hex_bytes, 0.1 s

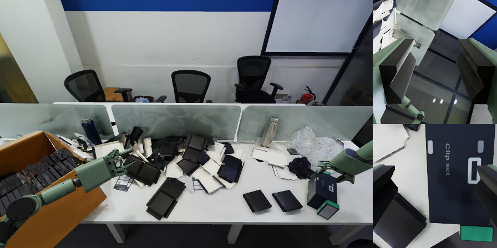R 680 646 486, 6 96 27, 80 12 -59, 62. L -240 516 487, 72 8 69, -27 -89 38, 35. Base. Camera 821, 0 58 82, 100 0 0

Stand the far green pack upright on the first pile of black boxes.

8E584E84C76D7E076B1FD800800800800800800853800800803
